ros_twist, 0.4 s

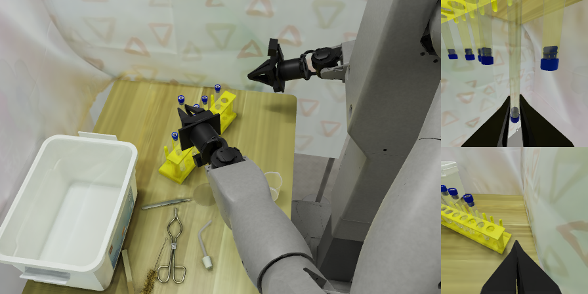R 354 -247 134, 93 -3 -36, -2 -100 4, 0. L 503 -6 227, 60 -79 -10, 80 60 1, 14. Camera 318 697 1002, 8 -61 -79, -99 -13 0

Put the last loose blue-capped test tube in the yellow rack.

right_twist: {linear: {x: 0.000, y: 0.000, z: 0.000}, angular: {x: 0.00, y: 0.00, z: 0.00}}
right_gripper: {position: 0.000}
left_twist: {linear: {x: -0.006, y: -0.004, z: -0.027}, angular: {x: 0.00, y: 0.00, z: 0.00}}
left_gripper: {position: 0.000}
